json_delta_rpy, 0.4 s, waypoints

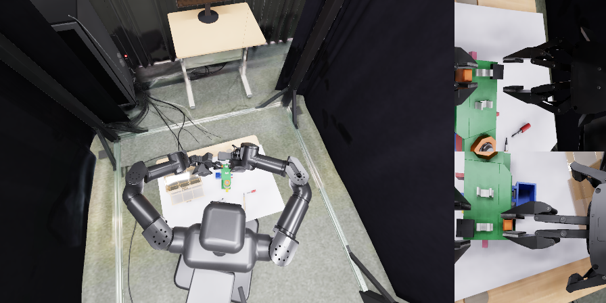R 446 -19 145, -2 28 -96, 99 12 1, 32. L 437 48 129, 8 -84 -54, -100 -10 0, 16. Camera 66 -6 1294, 38 2 -92, 8 -100 2

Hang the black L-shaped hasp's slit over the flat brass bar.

{"right": {"position": {"x": -12.8, "y": -6.7, "z": 14.8}, "rotation": {"roll": -0.7, "pitch": -2.7, "yaw": 5.6}}, "left": {"position": {"x": -0.3, "y": 0.1, "z": 0.0}, "rotation": {"roll": 0.0, "pitch": 0.1, "yaw": 0.0}, "grip": 0.00}}
